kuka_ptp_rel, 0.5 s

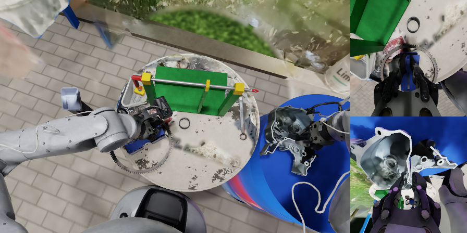R joints 39 -83 -114 -68 147 42 45, 475 -398 109, -4 7 -100, -99 -13 3, 21. L joints 34 -37 -26 -123 27 17 -63, 376 106 91, 34 -35 -87, -71 -71 1, 6. Camera 233 -4 805, 27 8 -96, 28 -96 0

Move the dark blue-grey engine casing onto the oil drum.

R: PTP_REL {A1 -1.92, A2 0.19, A3 0.34, A4 0.13, A5 1.39, A6 -1.22, A7 -1.51}
R: GRIP(19.7)
L: PTP_REL {A1 -4.61, A2 -8.05, A3 3.47, A4 8.19, A5 0.33, A6 0.22, A7 -9.59}
L: GRIP(0.0)
